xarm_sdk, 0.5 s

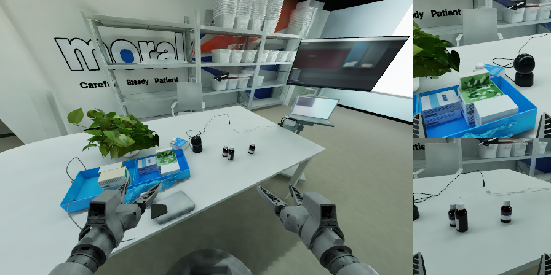R 351 -252 219, 94 2 -34, 1 -100 -1, 119. L 354 265 232, 95 1 -33, 0 -100 -3, 119. Base. Camera 49 24 657, 83 -1 -55, 0 -100 1
right.set_servo_cartesian([351.1, -252.0, 219.3, -177.8, -70.0, -1.3])
right.set_gripper_position(845)
left.set_servo_cartesian([354.1, 265.5, 231.6, -174.6, -70.9, -5.0])
left.set_gripper_position(843)
base.move(0.0, 0.0, 0.0)

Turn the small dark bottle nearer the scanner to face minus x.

right.set_servo_cartesian([351.1, -252.1, 219.3, -177.8, -69.9, -1.3])
right.set_gripper_position(844)
left.set_servo_cartesian([354.2, 265.6, 231.9, -174.6, -71.0, -5.1])
base.move(21.9, -12.4, 1.9)
